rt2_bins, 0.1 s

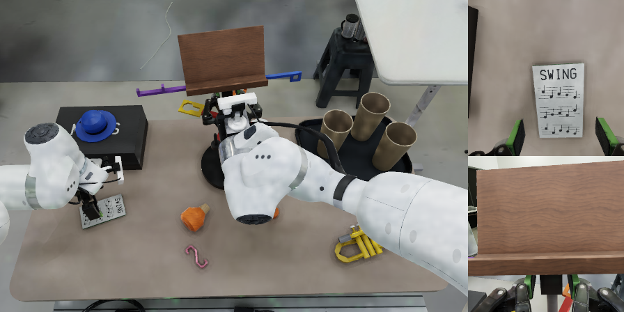R 589 7 357, 99 15 0, 15 -99 -1, 45. L 437 394 54, -1 0 -100, -94 -35 1, 87. Camera -1 -8 982, 54 0 -84, -2 -100 -1

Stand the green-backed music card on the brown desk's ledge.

0 128 128 128 128 128 128 123 128 128 122 128 128 127 0
